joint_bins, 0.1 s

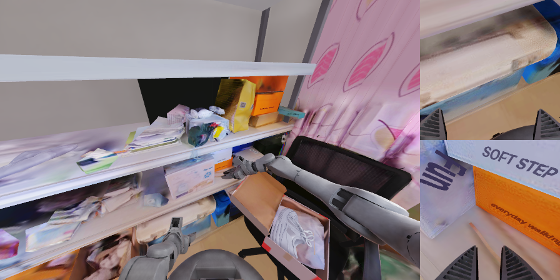R joints -12 -41 -50 -74 26 -22 42, 639 -72 256, 36 65 -66, 88 -47 2, 31. L joints 91 -4 9 -138 3 66 7, 328 169 153, 53 0 -85, -1 -100 0, 119. Base. Camera 42 26 891, 86 0 -50, 0 -100 0

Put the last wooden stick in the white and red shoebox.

138 137 122 154 121 149 146 54 128 128 128 128 128 128 128 252 128 128 128
